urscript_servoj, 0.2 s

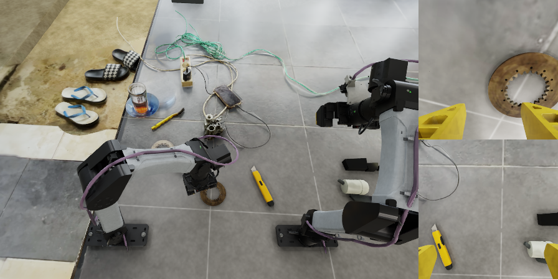R joints -14 77 97 -84 -6 -11, 272 -367 311, 45 0 -89, -1 -100 -1, 94. L joints -61 102 68 -55 0 -80, 152 43 58, 0 -2 -100, 33 -95 2, 48. Camera -146 23 861, 53 -1 -85, 0 -100 2
servoj([-0.2360, 1.3465, 1.7002, -1.4654, -0.1082, -0.1966]) # right
rq_move(0) # right
servoj([-1.0640, 1.7823, 1.1864, -0.9611, 0.0004, -1.3965]) # left
rq_move(126) # left

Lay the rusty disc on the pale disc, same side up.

servoj([-1.0809, 1.8195, 1.1951, -0.9603, 0.0083, -1.4318]) # left
rq_move(129) # left
